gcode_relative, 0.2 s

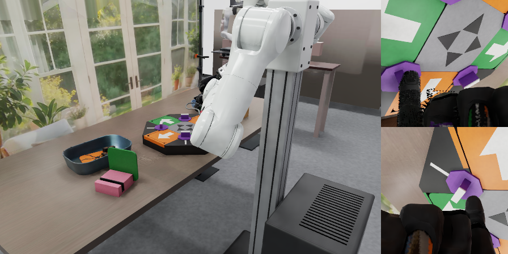R 418 -161 130, -2 1 -100, -87 -48 1, 49, tips -21 -125 198, -5 -174 196, 0 -131 118, 8 -123 102, 20 -127 101. L 307 -1 101, -1 0 -100, 86 -51 -1, 47, tips -42 131 192, -24 183 190, -19 132 96, -3 134 89, 8 132 78. Camera -325 938 550, 56 -73 -38, -79 -61 0

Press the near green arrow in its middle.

T1 G91 G1 X2.0 Y-2.1 Z10.7 A-0.3 B-0.8 C0.0 S51.6
T2 G91 G1 X1.5 Y9.4 Z20.9 A0.0 B-0.1 C0.0 S49.5
